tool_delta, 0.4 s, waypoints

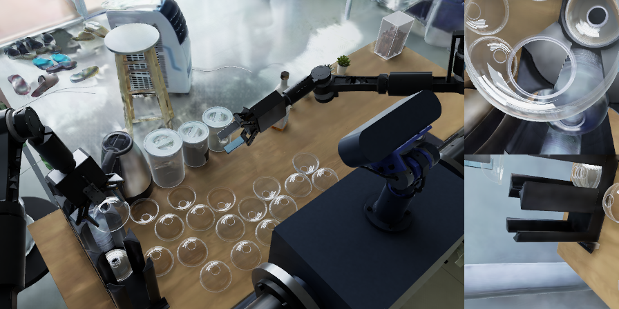R -25 809 767, -81 32 -49, 17 93 33, 83. L -305 828 559, 16 98 12, -66 20 -73, 75. Camera 1114, 0 74 67, 100 0 0

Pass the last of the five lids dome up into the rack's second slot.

R501502493500500501501 L499510501483497518501
